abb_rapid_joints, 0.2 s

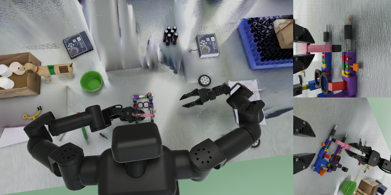R joints -71 -64 120 -61 -52 -69 63, 341 -265 150, -16 86 -48, 90 33 29, 35. L joints -47 55 -81 -130 -142 -36 16, 276 -19 88, 5 -72 -69, 100 6 1, 24. Camera 43 -41 1224, 30 -1 -96, -4 -100 -1
T_ROB_R: MoveAbsJ [-70.6,-64.4,120.4,-60.5,-52.5,-69.5,63.3], vmax, fine, tool0;
T_ROB_R: g_MoveTo 35.0;
T_ROB_L: MoveAbsJ [-46.8,54.7,-81.0,-129.9,-141.8,-35.8,15.6], vmax, fine, tool0;
T_ROB_L: g_MoveTo 23.7;

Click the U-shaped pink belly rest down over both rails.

T_ROB_R: MoveAbsJ [-68.9,-61.9,120.5,-56.0,-56.6,-71.7,67.8], vmax, fine, tool0;
T_ROB_R: g_MoveTo 35.6;
T_ROB_L: MoveAbsJ [-46.4,53.3,-81.0,-129.0,-142.5,-37.1,16.5], vmax, fine, tool0;
T_ROB_L: g_MoveTo 0.0;
